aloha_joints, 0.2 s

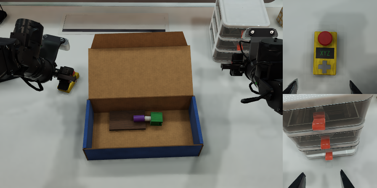R joints 2 111 70 11 5 2, 549 -300 106, 86 -6 -50, -7 -100 1, 41. L joints -7 119 97 -39 4 10, 505 230 69, 44 -13 -89, -29 -96 -1, 61. Camera 11 -7 698, 58 0 -82, 0 -100 0
[-0.116, 2.072, 1.686, -0.674, 0.070, 0.173, 0.70, 0.042, 1.933, 1.222, 0.193, 0.080, 0.030, 0.47]

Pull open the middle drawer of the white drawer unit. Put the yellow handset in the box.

[-0.115, 2.070, 1.692, -0.652, 0.084, 0.168, 0.71, 0.042, 1.933, 1.222, 0.193, 0.080, 0.030, 0.48]
